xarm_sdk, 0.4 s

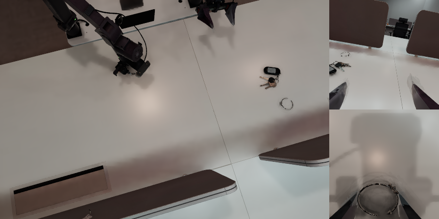R 262 -76 15, 15 11 -98, 59 -81 0, 53. L 248 308 160, 100 2 0, 3 -98 18, 88. Camera 637 -35 829, -18 5 -98, 27 96 0
right.set_servo_cartesian([261.9, -75.9, 15.1, -180.0, -10.6, 36.3])
right.set_gripper_position(508)
left.set_servo_cartesian([247.7, 307.9, 159.7, 91.6, -79.7, 89.9])
left.set_gripper_position(850)

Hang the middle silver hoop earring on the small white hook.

right.set_servo_cartesian([272.3, -80.2, 59.8, -180.0, -11.0, 36.3])
right.set_gripper_position(461)
